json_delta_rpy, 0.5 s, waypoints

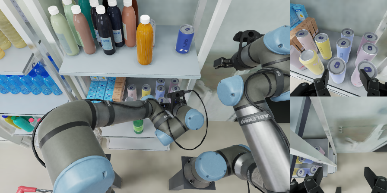R 373 -341 426, 49 1 -87, -2 -100 -2, 88. L 335 -111 174, 68 23 -70, 31 -95 -1, 69. Camera -139 4 983, 53 1 -85, 3 -100 1

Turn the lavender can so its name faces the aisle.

{"left": {"position": {"x": 11.0, "y": 22.9, "z": -15.9}, "rotation": {"roll": 0.3, "pitch": -1.0, "yaw": -0.3}, "grip": 0.80}}
